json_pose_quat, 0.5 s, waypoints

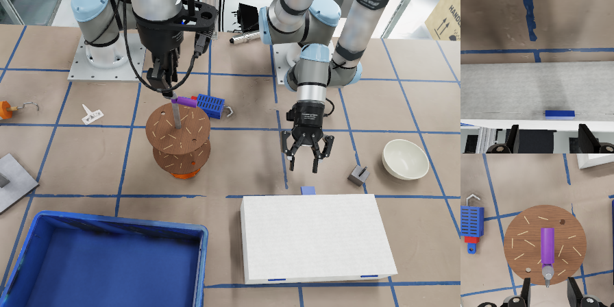R 444 -76 344, 0 0 -100, 98 -18 0, 40. L 520 255 114, 85 -9 -52, 9 100 -3, 60. Camera 878 10 813, -50 6 -86, 2 100 6
{"right": {"position": [0.444, -0.076, 0.344], "rotation": [0.000, 0.769, 0.639, 0.000], "gripper": 0.040}, "left": {"position": [0.520, 0.255, 0.114], "rotation": [0.487, 0.032, 0.872, -0.033], "gripper": 0.060}}

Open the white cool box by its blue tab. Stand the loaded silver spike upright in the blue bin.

{"left": {"position": [0.524, 0.268, 0.102], "rotation": [0.575, -0.006, 0.818, 0.006]}}
